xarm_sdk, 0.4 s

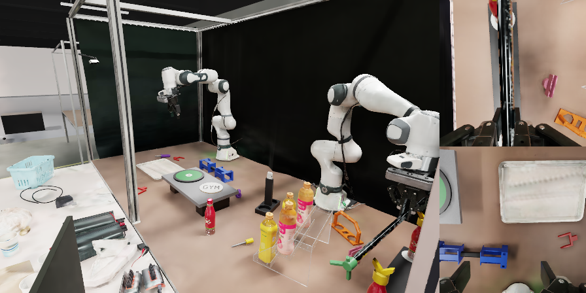R 502 -445 448, -15 -4 -99, 4 -100 3, 87. L 327 981 290, 4 -3 -100, 4 -100 3, 18. Camera 1284 1222 755, -56 -78 -28, -82 58 0
right.set_servo_cartesian([501.6, -445.3, 448.2, 178.1, 8.8, 2.3])
right.set_gripper_position(848)
left.set_servo_cartesian([327.1, 980.7, 290.2, 178.4, -2.3, 2.3])
left.set_gripper_position(175)

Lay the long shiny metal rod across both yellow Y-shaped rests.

right.set_gripper_position(847)
left.set_servo_cartesian([322.8, 999.9, 262.2, 180.1, 0.3, 3.4])
left.set_gripper_position(3)
